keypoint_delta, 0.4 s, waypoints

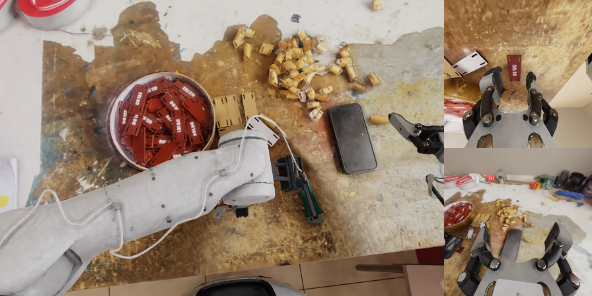R 339 595 264, -38 24 89, 92 3 38, 120. L 34 791 134, 1 100 0, 12 0 -99, 47. Camera 820, 0 96 29, 100 0 0

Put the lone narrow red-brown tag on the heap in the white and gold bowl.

L501520501498499493497500502
